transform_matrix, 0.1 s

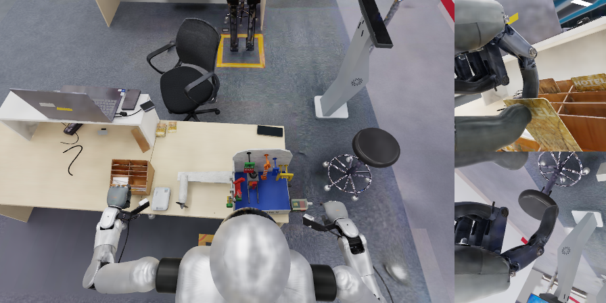R 302 -377 163, 12 -10 -99, 99 10 11, 44, tips 48 116 111, 43 171 116, 15 109 55, -1 115 59, -24 114 57. L 377 553 150, 61 12 -79, -80 4 -60, 0, tips 38 -125 78, 41 -126 120, 17 -105 64, 1 -110 63, -23 -110 63. Camera -19 39 1316, 47 3 -88, 4 -100 -1
right matrix: -0.084 0.989 0.118 0.302 0.991 0.096 -0.095 -0.377 -0.106 0.108 -0.988 0.163; gripper: 0.044; thumb: 0.048 0.116 0.111; index: 0.043 0.171 0.116; middle: 0.015 0.109 0.055; ring: -0.001 0.115 0.059; little: -0.024 0.114 0.057
left matrix: 0.038 -0.795 0.605 0.377 -0.992 0.043 0.118 0.553 -0.119 -0.605 -0.787 0.150; gripper: 0.000; thumb: 0.038 -0.125 0.078; index: 0.041 -0.126 0.120; middle: 0.017 -0.105 0.064; ring: 0.001 -0.110 0.063; little: -0.023 -0.110 0.063

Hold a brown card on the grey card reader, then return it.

right matrix: -0.086 0.989 0.118 0.302 0.991 0.097 -0.096 -0.377 -0.106 0.109 -0.988 0.163; gripper: 0.047; thumb: 0.048 0.117 0.111
left matrix: 0.031 -0.790 0.612 0.381 -0.992 0.050 0.113 0.553 -0.120 -0.611 -0.782 0.138; thumb: 0.038 -0.124 0.078; index: 0.041 -0.126 0.121
